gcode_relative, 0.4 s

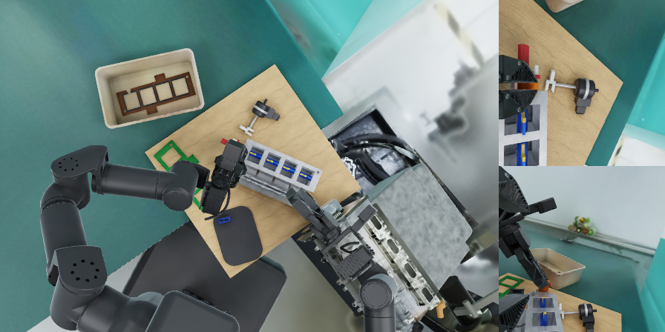R 413 -60 264, 33 92 -23, 17 -30 -94, 100. L 441 119 133, 60 7 -79, 13 -99 1, 10. Camera 356 33 1532, 4 3 -100, 50 -87 0

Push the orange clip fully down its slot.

T1 G91 G1 X0.0 Y0.0 Z0.0 A0.0 B0.0 C0.0 S100.0
T2 G91 G1 X0.5 Y0.0 Z-4.8 A0.0 B0.0 C0.0 S0.0
